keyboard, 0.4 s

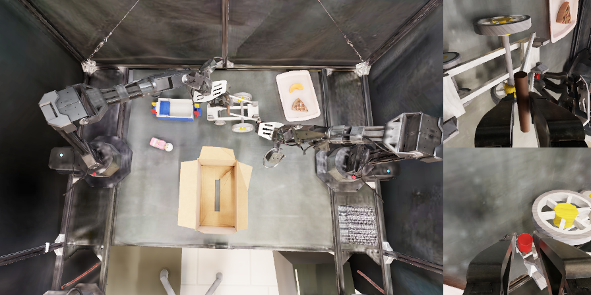R 144 934 281, -44 83 35, -88 -47 3, 16. L 21 858 347, 67 74 -7, 74 -67 -4, 13. Camera 987, -1 98 21, 100 1 0

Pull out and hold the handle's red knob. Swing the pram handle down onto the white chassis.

R> w1 x16 L> a23 f32
